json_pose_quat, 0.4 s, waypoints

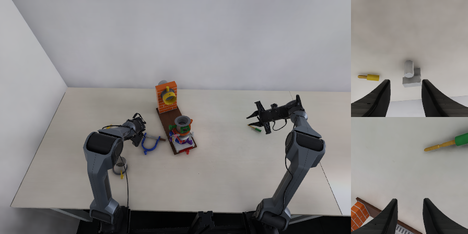R 452 -328 85, 25 55 -80, -82 -32 -48, 28. L 355 356 57, 15 64 -75, -96 27 4, 34. Camera -117 41 929, 57 2 -82, 3 -100 0
{"right": {"position": [0.452, -0.328, 0.085], "rotation": [0.315, -0.812, 0.490, 0.037], "gripper": 0.028}, "left": {"position": [0.355, 0.356, 0.057], "rotation": [0.272, -0.559, 0.750, 0.228], "gripper": 0.034}}

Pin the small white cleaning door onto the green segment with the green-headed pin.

{"right": {"position": [0.441, -0.376, 0.069], "rotation": [0.323, -0.652, 0.679, 0.099]}}
